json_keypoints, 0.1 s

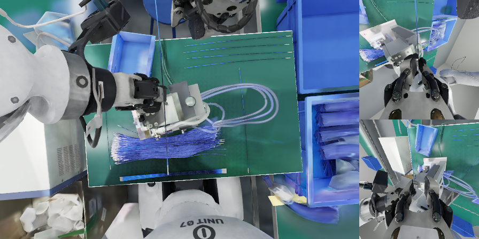R 466 7 408, 0 50 -87, 0 -87 -50, 28. L 355 56 380, 0 -59 -81, 0 -81 59, 1. Camera 310 25 750, 0 0 -100, -8 -100 0
{"right": {"points": [466.2, -52.1, 512.1, 465.9, 28.3, 419.9, 465.8, -13.6, 396.0]}, "left": {"points": [355.3, 126.1, 477.3, 354.9, 47.2, 386.3, 354.9, 63.9, 374.2]}}

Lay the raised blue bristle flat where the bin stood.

{"right": {"points": [466.2, -44.8, 511.6, 465.9, 36.4, 419.8, 465.8, -6.1, 395.4]}, "left": {"points": [356.1, 120.3, 477.1, 355.9, 41.5, 386.0, 355.9, 57.7, 374.2]}}
